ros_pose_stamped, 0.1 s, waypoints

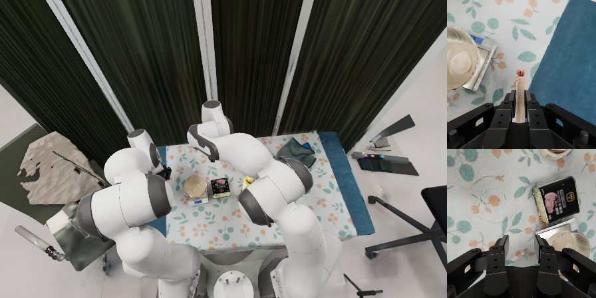R 507 115 162, -17 2 -99, -98 11 17, 35. L 369 354 118, -26 -17 -95, -55 84 0, 12. Camera -116 24 1233, 53 3 -85, 3 -100 -2
right_pose: {position: {x: 0.5067, y: 0.1154, z: 0.1618}, orientation: {x: 0.663, y: -0.744, z: -0.065, w: 0.056}}
right_gripper: {position: 0.0352}
left_pose: {position: {x: 0.3692, y: 0.3538, z: 0.1178}, orientation: {x: 0.281, y: -0.947, z: 0.045, w: 0.148}}
left_gripper: {position: 0.0118}

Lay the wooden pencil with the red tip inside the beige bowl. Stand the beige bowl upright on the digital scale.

right_pose: {position: {x: 0.5240, y: 0.0557, z: 0.1807}, orientation: {x: 0.669, y: -0.739, z: -0.054, w: 0.049}}
right_gripper: {position: 0.0356}
left_pose: {position: {x: 0.3760, y: 0.2955, z: 0.1188}, orientation: {x: 0.285, y: -0.945, z: 0.051, w: 0.149}}
left_gripper: {position: 0.0000}
